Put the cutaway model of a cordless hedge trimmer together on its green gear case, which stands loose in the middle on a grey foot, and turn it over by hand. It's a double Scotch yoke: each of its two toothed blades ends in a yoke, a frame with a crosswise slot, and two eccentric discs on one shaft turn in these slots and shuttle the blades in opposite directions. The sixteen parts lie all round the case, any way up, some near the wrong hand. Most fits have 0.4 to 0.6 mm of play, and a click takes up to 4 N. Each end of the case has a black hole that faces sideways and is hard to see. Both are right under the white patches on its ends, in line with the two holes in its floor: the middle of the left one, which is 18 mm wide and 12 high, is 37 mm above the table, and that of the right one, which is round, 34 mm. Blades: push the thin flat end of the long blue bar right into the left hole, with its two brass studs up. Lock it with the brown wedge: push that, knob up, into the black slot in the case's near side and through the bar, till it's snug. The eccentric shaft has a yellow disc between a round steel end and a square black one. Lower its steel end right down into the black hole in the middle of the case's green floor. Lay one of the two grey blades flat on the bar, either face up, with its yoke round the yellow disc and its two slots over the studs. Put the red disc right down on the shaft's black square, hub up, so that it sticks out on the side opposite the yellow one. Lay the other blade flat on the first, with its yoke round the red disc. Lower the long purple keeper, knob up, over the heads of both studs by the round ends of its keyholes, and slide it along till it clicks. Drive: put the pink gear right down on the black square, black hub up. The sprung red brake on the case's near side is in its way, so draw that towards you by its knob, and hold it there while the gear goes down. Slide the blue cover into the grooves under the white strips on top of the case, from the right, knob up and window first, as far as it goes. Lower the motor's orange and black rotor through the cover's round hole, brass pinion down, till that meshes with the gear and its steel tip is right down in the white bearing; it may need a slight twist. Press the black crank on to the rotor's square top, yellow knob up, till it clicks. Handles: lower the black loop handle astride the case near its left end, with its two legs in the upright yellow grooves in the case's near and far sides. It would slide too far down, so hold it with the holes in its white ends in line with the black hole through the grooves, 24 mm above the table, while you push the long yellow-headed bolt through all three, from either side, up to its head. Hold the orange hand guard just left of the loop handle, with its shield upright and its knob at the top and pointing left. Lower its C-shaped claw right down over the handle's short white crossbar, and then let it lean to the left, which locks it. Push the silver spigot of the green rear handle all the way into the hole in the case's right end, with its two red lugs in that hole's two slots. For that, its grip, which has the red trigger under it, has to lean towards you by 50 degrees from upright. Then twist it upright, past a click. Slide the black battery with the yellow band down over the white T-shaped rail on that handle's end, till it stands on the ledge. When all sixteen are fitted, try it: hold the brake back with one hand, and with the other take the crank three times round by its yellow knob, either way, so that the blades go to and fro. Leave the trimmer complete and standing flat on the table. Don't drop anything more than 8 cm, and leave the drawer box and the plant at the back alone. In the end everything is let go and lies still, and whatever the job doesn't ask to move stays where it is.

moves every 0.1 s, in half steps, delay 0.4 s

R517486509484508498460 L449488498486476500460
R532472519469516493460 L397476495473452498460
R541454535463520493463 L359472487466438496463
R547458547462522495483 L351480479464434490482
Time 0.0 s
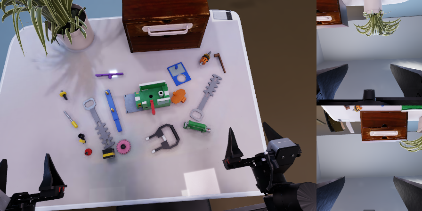C572 R552609272484516597401497485090 L424598252486508599401496486091

R551478557459520495494 L354490467464436485493
R553486562458520496500 L354492459468438483500
R557500572459520497500 L356498443471440481500
R561510577459520497500 L362502435475444479500
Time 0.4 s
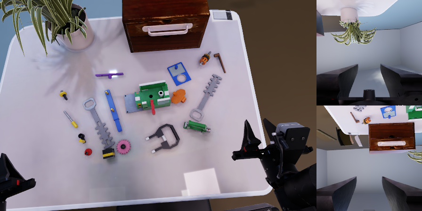C572 R559606278496541591400497497041 L400594250452528583412493452042

R568528578459520497500 L369506423479446478500
R574538579459520497500 L377512416482448478500
R577554573460518499500 L385516405484450477500
R576562566462516500500 L391518396487452477500
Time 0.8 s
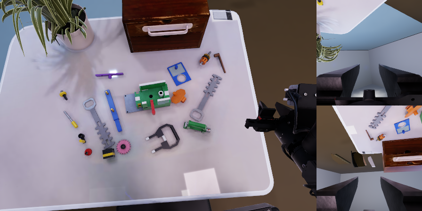C572 R570608291508566575401499511041 L373593240430549552437490423041

R546538540477510499500 L402522384489454477500
R518508519492502500500 L409526380492454477500
R504490510 L426528380495458477500
R502490511 L436530382496460479500
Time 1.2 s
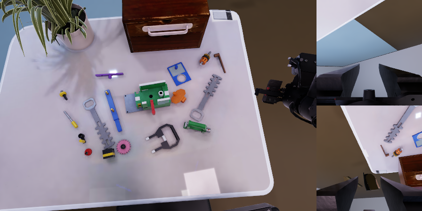C572 R584620305515584553403503523041 L350596222426564521464489407041

R501492510 L464520427498476486500
R501492510 L487510471500490494500
R500494508
R498498504
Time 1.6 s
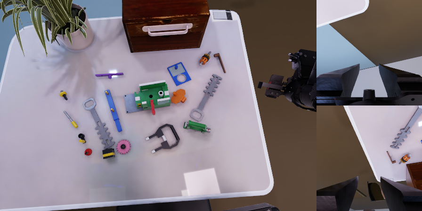C572 R586622306516586549403504525041 L336600203432574500486488402041

hold
hold
hold
hold
